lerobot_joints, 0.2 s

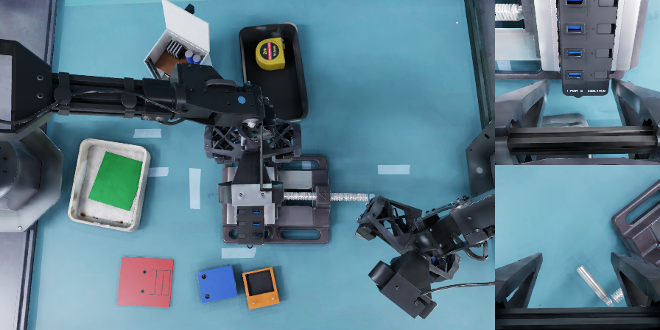R joints 26 -8 49 -3 31 -26, -132 -190 78, -12 29 -95, 59 79 17, 70. L joints 6 25 0 -6 63 98, 28 15 61, -9 -1 -100, 0 100 -1, 63. Camera -152 4 806, 22 3 -98, 0 -100 -3
{"right_j1.pos": 26.2, "right_j2.pos": -8.4, "right_j3.pos": 48.8, "right_j4.pos": -3.0, "right_j5.pos": 31.3, "right_j6.pos": -25.8, "right_grip.pos": 99, "left_j1.pos": 5.7, "left_j2.pos": 25.4, "left_j3.pos": 0.3, "left_j4.pos": -5.9, "left_j5.pos": 62.6, "left_j6.pos": 98.1, "left_grip.pos": 90}

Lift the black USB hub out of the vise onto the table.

{"right_j1.pos": 26.2, "right_j2.pos": -13.3, "right_j3.pos": 59.4, "right_j4.pos": 10.7, "right_j5.pos": 7.1, "right_j6.pos": -21.2, "right_grip.pos": 100, "left_j1.pos": 5.6, "left_j2.pos": 26.3, "left_j3.pos": 0.8, "left_j4.pos": -6.0, "left_j5.pos": 62.6, "left_j6.pos": 97.9, "left_grip.pos": 91}
